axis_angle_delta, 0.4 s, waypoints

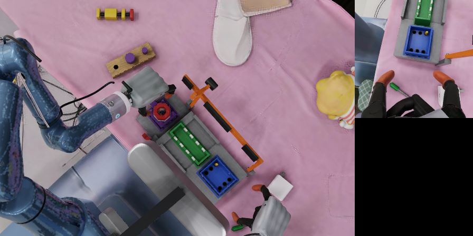R 336 -139 107, -9 45 -89, 99 16 -2, 73, tips 29 86 131, 23 148 140, 4 69 73, -14 77 68, -33 79 67. L 342 199 92, 0 -26 -97, 100 -1 0, 54, tips -17 86 128, -3 133 151, 7 71 81, 25 77 72, 45 80 77. Camera 223 -9 1374, 10 11 -99, 74 -67 0

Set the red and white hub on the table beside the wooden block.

right position: 0.0 0.0 0.0; gripper: 7.9; thumb: 0.0 0.1 0.0; index: 0.0 0.0 0.0; ring: 0.0 0.0 0.0
left position: -0.4 -1.3 -0.4; rotation: 0.17 0.02 -0.99 2.5; gripper: 6.2; thumb: 0.0 0.1 -0.1; little: 0.0 0.0 0.0
